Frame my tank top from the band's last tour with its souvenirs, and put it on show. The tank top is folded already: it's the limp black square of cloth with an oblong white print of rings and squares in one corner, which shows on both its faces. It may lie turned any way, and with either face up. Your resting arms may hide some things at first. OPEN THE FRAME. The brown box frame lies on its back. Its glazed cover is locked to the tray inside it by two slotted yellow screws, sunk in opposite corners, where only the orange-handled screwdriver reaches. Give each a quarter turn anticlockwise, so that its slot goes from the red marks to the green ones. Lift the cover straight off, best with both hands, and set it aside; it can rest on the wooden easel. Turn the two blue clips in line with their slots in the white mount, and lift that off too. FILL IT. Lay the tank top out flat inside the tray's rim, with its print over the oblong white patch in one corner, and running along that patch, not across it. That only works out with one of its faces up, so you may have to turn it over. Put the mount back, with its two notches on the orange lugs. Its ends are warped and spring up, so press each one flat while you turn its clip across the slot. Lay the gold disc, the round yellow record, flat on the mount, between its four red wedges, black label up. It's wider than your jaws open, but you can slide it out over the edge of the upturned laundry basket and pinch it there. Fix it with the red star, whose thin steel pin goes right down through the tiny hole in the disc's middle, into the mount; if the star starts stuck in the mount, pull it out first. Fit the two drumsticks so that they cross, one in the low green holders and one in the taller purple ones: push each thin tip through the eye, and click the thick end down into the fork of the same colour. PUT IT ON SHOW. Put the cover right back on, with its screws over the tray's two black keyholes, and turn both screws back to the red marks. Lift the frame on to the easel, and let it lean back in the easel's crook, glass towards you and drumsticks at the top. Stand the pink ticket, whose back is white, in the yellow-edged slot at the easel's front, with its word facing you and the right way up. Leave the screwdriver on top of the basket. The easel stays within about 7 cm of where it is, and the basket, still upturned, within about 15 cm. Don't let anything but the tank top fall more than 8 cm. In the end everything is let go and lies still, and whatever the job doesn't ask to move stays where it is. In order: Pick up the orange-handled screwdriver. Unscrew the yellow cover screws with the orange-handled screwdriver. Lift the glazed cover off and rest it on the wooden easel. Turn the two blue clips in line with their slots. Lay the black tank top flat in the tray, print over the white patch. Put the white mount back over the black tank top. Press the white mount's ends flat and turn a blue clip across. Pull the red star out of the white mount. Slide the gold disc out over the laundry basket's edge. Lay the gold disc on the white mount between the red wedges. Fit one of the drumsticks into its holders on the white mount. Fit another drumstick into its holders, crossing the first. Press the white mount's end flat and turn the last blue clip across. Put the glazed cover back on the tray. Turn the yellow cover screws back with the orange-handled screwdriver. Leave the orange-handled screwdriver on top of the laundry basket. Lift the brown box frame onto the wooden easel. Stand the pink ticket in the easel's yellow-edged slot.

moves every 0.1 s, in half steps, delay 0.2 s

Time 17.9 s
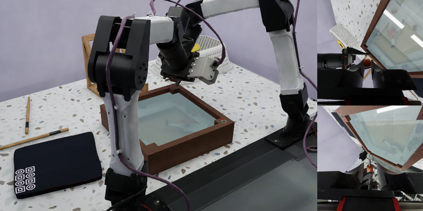C530 R508623497453571448580559508043 L513618494533580551464560429020

L500504494
R510500494498498496500 L500504494
R520500488496496492500 L500504494
R530482510500496496500 L500504494
R534464534508496500500 L500504494
R528460538510496504500 L500504494
R530454554524496512500 L504508484492502498490
R540462554536492514500 L508514476486502494490
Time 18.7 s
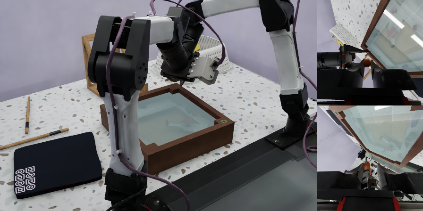C530 R511622497456573447582556509043 L513619494533580551463560429020

R552472546546488516500 L486510480478494486490
R558476540554486518500 L462502486472484478490
R560484532558486516500 L440494496468476472490
R560500530560486512500 L436484504468472468490
R554510538560486512500 L446482506468472464490
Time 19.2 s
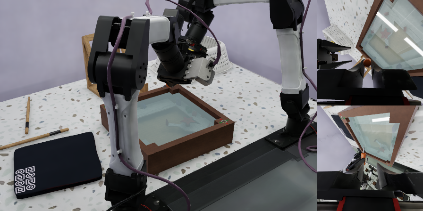C530 R521617505453579462577558525043 L507621491535584543471553420020

R550514546562488512500 L452486500466474462490
R550512550564490512500 L454488498466474460490
R548508552564490510500 L454488496468474460490
R548504552566490510500 L456486496468472458490
R546504554566492508500 L458486496470472456490
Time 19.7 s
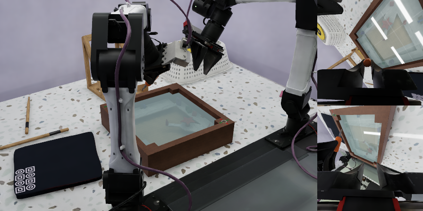C530 R532620507452586481573551545043 L493620493541583537494543410020

R548506554566492506500 L460484498472472454490
R548504556566494504500 L460484498474472454490
R548502558566496504500 L460484498474470454490
R550500558566498502500 L462482500476470452490
R550500560566500500500 L462480502478470450490
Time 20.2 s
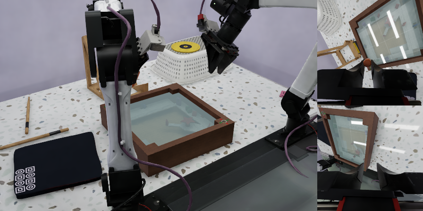C530 R544622511451587507569534563043 L480619494551579534520528406020

R550496560568500500500 L460480504482470450490
R548498552562502500500 L454484514488470454490
R546500542554502500500 L452490520494472460490
R528494536542502502500 L470490518496480470490
R508492534530502502500 L490506512496488476490
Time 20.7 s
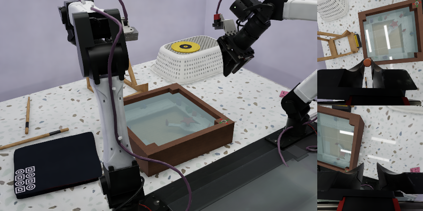C530 R558625515451580535568510572043 L466619495561569540546511412020

R494488534520502502500 L504514508498494482490
R488488530514502504500 L512522506498498484490
R488490526512502504500 L510528502496498484490
R486492524512502504500 L512526502498498486490
R486492524510502504500 L510524506498498488490
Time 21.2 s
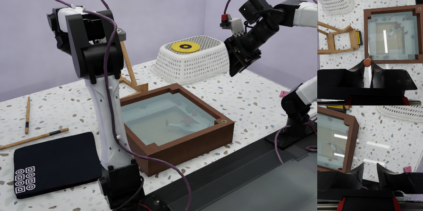C530 R561625516451576542568503573043 L463623495563566541551505414020

R488492522510502504500 L510522506500498488490
R492494516506502502500 L508512506500498490490
R494496508 L510512504500498488490
R498498504 L510512502498498488490
L512514500496498488490
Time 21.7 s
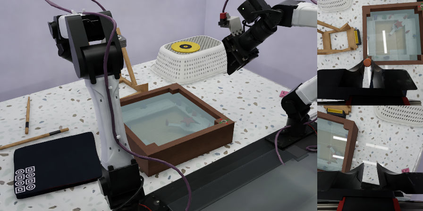C530 R559624519451574545569501573043 L463627495563566541551505414020

L510514498496498488490
L510514498496500490490
L510514498496500492490
L510514498494500492490
L510514498494500492490
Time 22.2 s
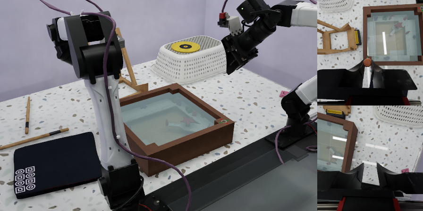C530 R559624520451574546569501572043 L463627495564564542552504415020

L510514498494500494490
L510514498494500494490
L510514498494500494490
L510514498494500494490
L508514498494500494490
L508512498494500494490
L506512496494500496490
L504512494494500498490
L504512494
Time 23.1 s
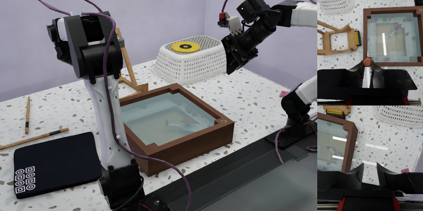C530 R559624520451574546569501572043 L464627496566562543552503415020

L504512494
L504514494494500500490
L502512494494500500490
L502512494494500500490
L502512494494500500490
L502512494494500500490
L502496492492500500490
L502480492490500498490
L502470496492500500490
L500460500496500502490
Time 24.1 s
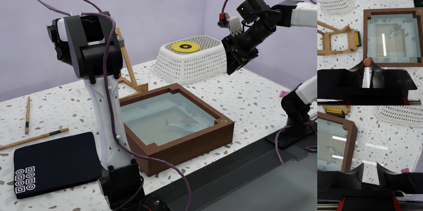C530 R559624519451574546569501572043 L464627496566562543553502415020

L502460494500502504490
L502462492502504504490
L488464498506502506490
L476464506508502508490
L470464512512502508490
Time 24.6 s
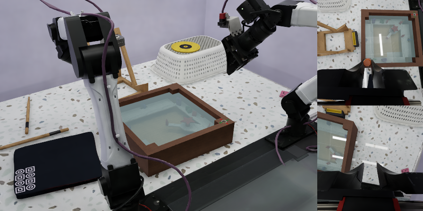C530 R559624519451574546569501572043 L465627495568562538552495415020

L466466512512500510490
L468466512514500510490
L470472510514500510490
L472478508514500510490
L474478508514500510490
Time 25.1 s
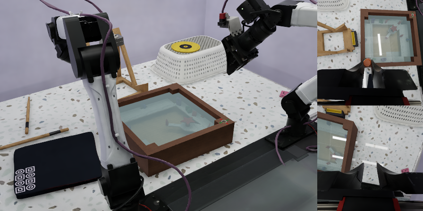C530 R559624519451574546569501572043 L465627495569562537551494414020

L474480508512500510490
L476482506512500510490
L476480506512500510490
L476480506510500510490
L476480506510500510490
L476480506510500510490
L476482506510500510490
L482482506510500510490
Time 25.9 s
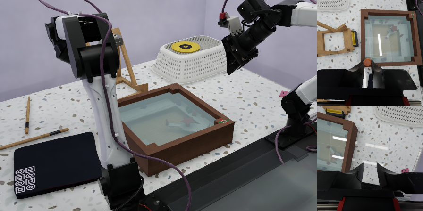C530 R559624519451574546569501572043 L464627495569562537551494414020

L490482506508500506490
L500484504
L502484504
L504486502
L504490500
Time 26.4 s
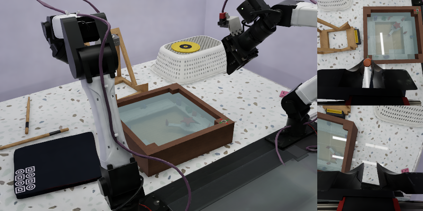C530 R559624519451574546569501572043 L461626496567563539551499414020

L502490500
L502490500
L502490500
L502490500
L502490500
L502492500
L502496500
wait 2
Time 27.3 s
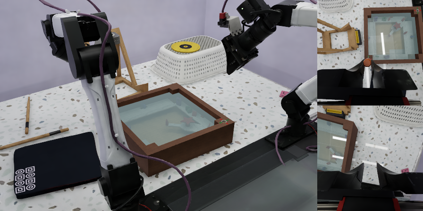C530 R559624519451574546569501572043 L461625496566563540551501414020

hold
L500508500
L500512500
L498514502
L500516500
L502518498
L502522498
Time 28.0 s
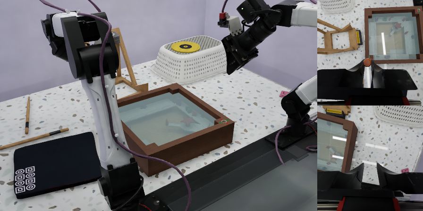C530 R559624519451574546569501572043 L460625496566563541551502414020

L504526496
L504530494
L506532492494500496490
L506530492494500496490
L506528494494500496490
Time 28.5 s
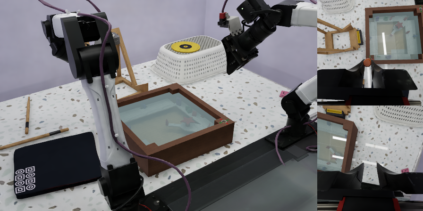C530 R559624519451574546569501572043 L460626497566563542551503414020

L504526494494500496490
L504526494494500496490
L504528492494500496490
L506528492494500496490
L506526492494500496490
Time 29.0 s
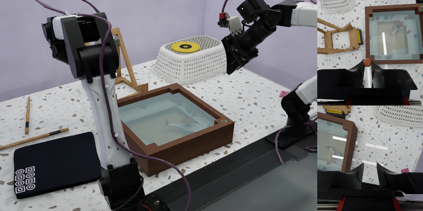C530 R559624519451574546569501572043 L460627497566563542551504414020

L506526492494500496490
L504526492492500496490
L504526492492500496490
L504526492492500496490
L504524492492500498490
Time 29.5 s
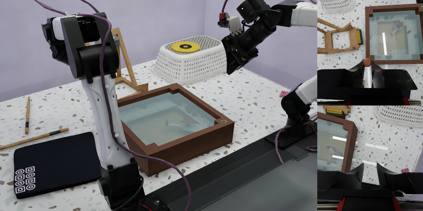C530 R559624519451574546569501572043 L460627497566562543552504414020

L504524492492500498490
L504524492492500500490
L504524492490500500490
L504524494490500500490
L504524494490500500490
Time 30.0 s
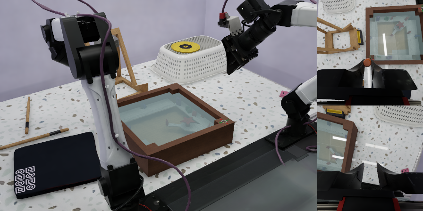C530 R559624519451574546569501572043 L460627497566561544552505415020

L504524494490500500490
L504524494490502500490
L504524492490502500490
L504524492490502500490
L504500492488502498490
L504474490486502498490
L500462496490502500490
L498450500496502502490
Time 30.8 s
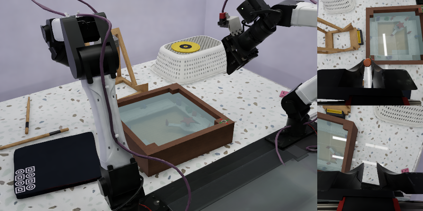C530 R559624519451574546569501572043 L460627497566561543552503415020

L498452504
L496462508506500504490
L498480506506500504490
L500488502506502504490
L502488502506502504490
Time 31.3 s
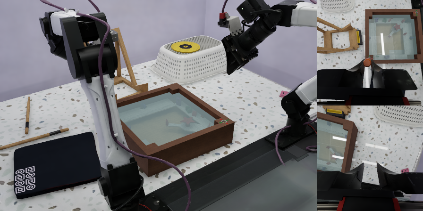C530 R559624519451574546569501572043 L460624496567563541552500415020

L502492500
L502494502504502504490
L500494502506500504490
L500490504506500504490
L498488506508500504490
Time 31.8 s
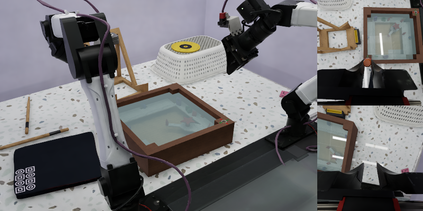C530 R559624519451574546569501572043 L461626495567563539552497415020

L496482508508500504490
L496482506508500504490
L498482506508502504490
L498482506508502504490
L496482506508502506490
L496482506508500504490
L498482506508500504490
L498482506508500504490
L496482506508500504490
L500484502506500504490
L500484500
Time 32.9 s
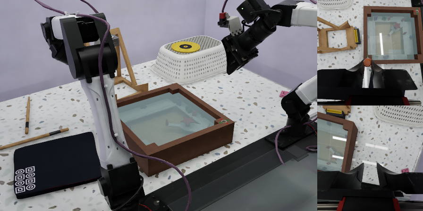C530 R559624519451574546569501572043 L460627496567563539552498415020

L500488500
L502496500
hold
hold
hold
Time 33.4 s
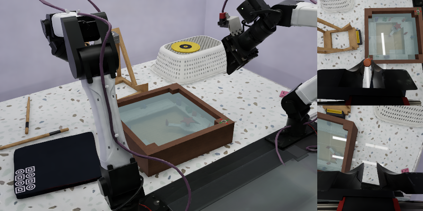C530 R559624519451574546569501572043 L460625496566563541552501415020

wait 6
L500508500
L500512500
L498514500
L498516500
L500518500
L500520498
L500522498
L500524498
L500522498
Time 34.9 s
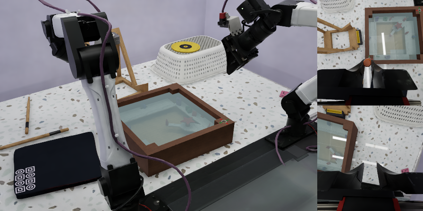C530 R559624519451574546569501572043 L460626496566563541552502415020

L500524496
L500522496
L500520498
L500516498
L500516498
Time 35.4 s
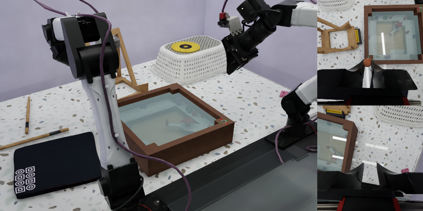C530 R559624519451574546569501572043 L461628496566563541552501415020

L500516498
L500512498
L500512498
L500512498
L500512498
L500512498
L500512498
L500512498
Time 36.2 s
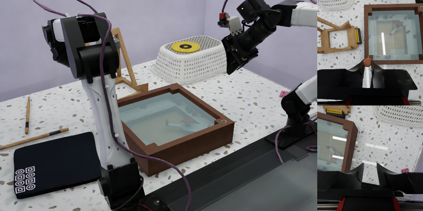C530 R559624519451574546569501572043 L461629496566563541552502415020

L500512498
L500512498
L500510498
L500510498
L500510498
L502508500
L502504500
L504504502
L506504502
L506506502
L508506502
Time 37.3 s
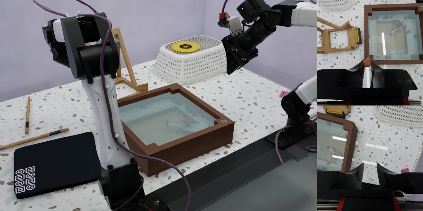C530 R559624519451574546569501572043 L461629496566563542552502415020

L506506500
L502506498
L500506496
L498506496
L496506496
L494506496
L496506496
L500508498
L500510498
L500510498
L500510498
L500510498
L500510498
L500510498
L500510498
L500510498
L500510498
L500510498
L500510498
L500510498
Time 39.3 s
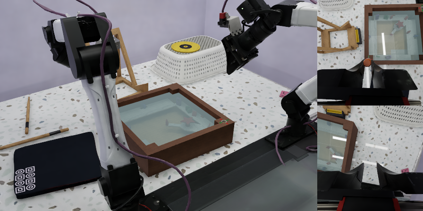C530 R559624519451574546569501572043 L461629496566563542553502415020

L500510498
L500510498
L500510498
L502492494494502498490
L502474490492502496490
L500462496496502498490
L498450500500500500490
L498450498
L498452500
L498454502506498502490
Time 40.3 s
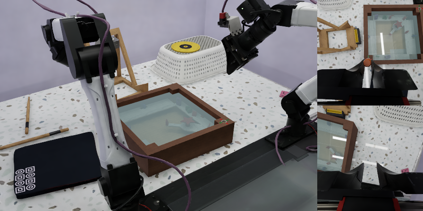C530 R559624519451574546569501572043 L460629496567563539551499414020

L500456506506498504490
L500462506506498502490
L500468504
L502474502
L502474502
L502476500
L502474500
L502470502
